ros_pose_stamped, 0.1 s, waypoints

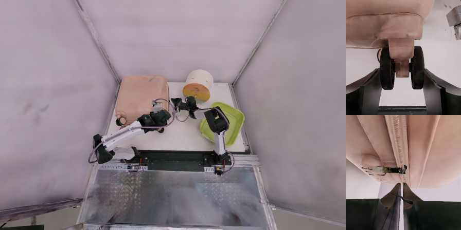R 447 41 126, 32 93 -16, 4 15 99, 0. L 222 111 196, 72 -3 -69, 5 -99 9, 48. Camera -165 19 969, 49 1 -87, 2 -100 0
right_pose: {position: {x: 0.4472, y: 0.0410, z: 0.1264}, orientation: {x: 0.119, y: 0.751, z: 0.639, w: 0.111}}
right_gripper: {position: 0.0000}
left_pose: {position: {x: 0.2222, y: 0.1113, z: 0.1958}, orientation: {x: 0.919, y: 0.039, z: 0.390, w: 0.033}}
left_gripper: {position: 0.0476}

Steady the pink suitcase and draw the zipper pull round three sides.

right_pose: {position: {x: 0.4372, y: 0.0358, z: 0.1282}, orientation: {x: 0.127, y: 0.771, z: 0.614, w: 0.112}}
left_pose: {position: {x: 0.1815, y: 0.1694, z: 0.1794}, orientation: {x: 0.932, y: -0.077, z: 0.351, w: -0.055}}
left_gripper: {position: 0.0086}
